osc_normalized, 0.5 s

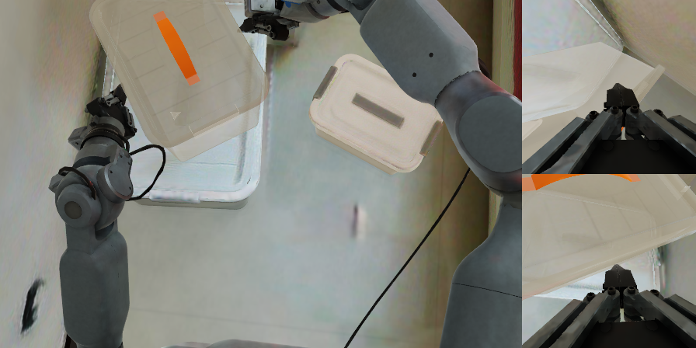R 644 120 416, 3 64 -76, 96 19 20, 0. L 510 324 410, 82 12 -56, 38 62 68, 0. Camera 121 21 1425, 24 3 -97, 12 -99 0

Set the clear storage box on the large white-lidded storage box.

[0.001, 0.003, -0.059, -0.005, 0.000, -0.006, 1.00, -0.003, -0.002, -0.058, -0.003, 0.000, -0.001, 1.00]
